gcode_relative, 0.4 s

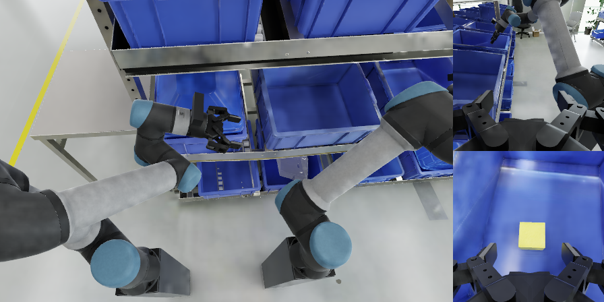R 571 -908 149, 62 12 -78, 18 -98 -1, 84. L 315 -68 346, -5 -93 -35, -100 5 0, 85. Camera -110 -1 964, 51 -3 -86, -8 -100 -1

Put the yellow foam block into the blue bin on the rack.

T1 G91 G1 X-0.5 Y0.3 Z0.4 A0.0 B-0.4 C0.1 S84.5
T2 G91 G1 X0.0 Y0.0 Z0.0 A0.0 B0.0 C0.0 S85.0
